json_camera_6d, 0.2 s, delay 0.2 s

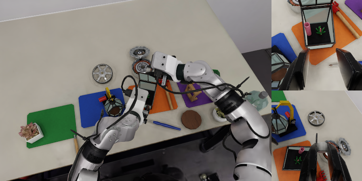R 45 -67 646, -80 -10 59, 22 -97 12, 17. L 18 52 681, 26 -28 92, 94 31 -17, 41. Camera 712, 0 -48 -88
{"right": {"position": [0.045, -0.067, 0.646], "rotation": [-0.559, -0.227, -0.798, 0.217, -0.968, 0.123], "gripper": 0.017}, "left": {"position": [0.018, 0.052, 0.681], "rotation": [0.232, -0.909, -0.346, 0.936, 0.305, -0.174], "gripper": 0.041}}

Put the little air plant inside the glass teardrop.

{"right": {"position": [0.048, -0.075, 0.647], "rotation": [-0.551, -0.248, -0.797, 0.231, -0.963, 0.140], "gripper": 0.015}, "left": {"position": [0.026, 0.043, 0.696], "rotation": [0.256, -0.903, -0.345, 0.926, 0.331, -0.180], "gripper": 0.040}}
